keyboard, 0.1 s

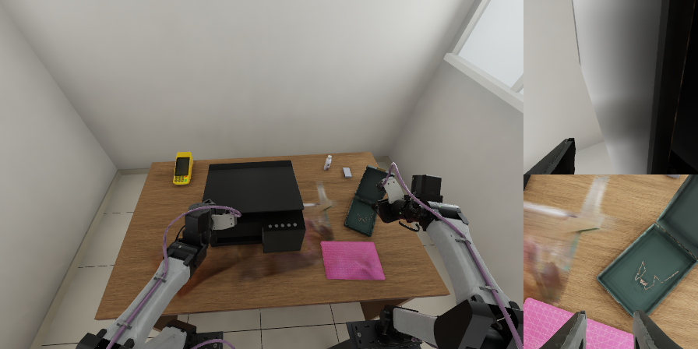R 395 660 440, -19 76 62, 95 -1 31, 26. L -189 658 438, -6 44 90, 0 90 -44, 41. Camera 898, -1 74 67, 100 1 0

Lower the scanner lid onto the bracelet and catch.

L> f4 s3 x1
